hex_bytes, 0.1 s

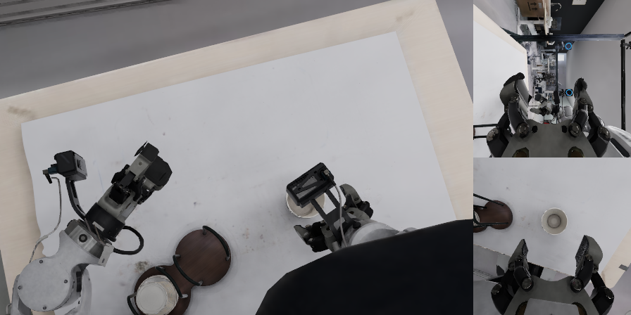R 145 1004 109, -29 87 41, 82 0 57, 99. L -125 897 186, 60 0 80, 0 -100 0, 86. Camera 1151, 0 98 20, 100 0 0

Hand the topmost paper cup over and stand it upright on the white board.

7FC8018048008008002AE80080080080080080048D
